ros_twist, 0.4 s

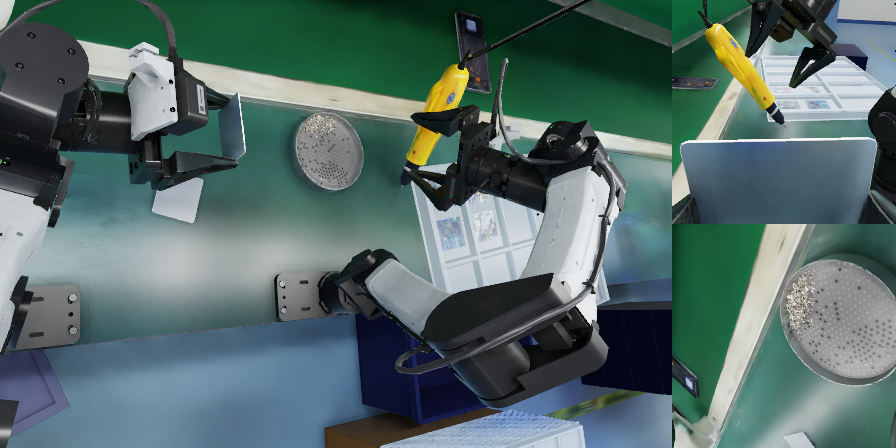R 198 -293 172, 49 38 -79, -71 -35 -61, 89. L 178 14 205, 4 -100 -4, -100 -4 6, 65. Camera 4 196 702, 13 -53 -84, -8 -85 53

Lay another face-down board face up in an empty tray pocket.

right_twist: {linear: {x: 0.017, y: 0.142, z: 0.009}, angular: {x: 0.25, y: -0.33, z: 0.24}}
right_gripper: {position: 0.090}
left_twist: {linear: {x: 0.001, y: -0.001, z: -0.002}, angular: {x: -0.01, y: -0.01, z: 0.00}}
left_gripper: {position: 0.060}
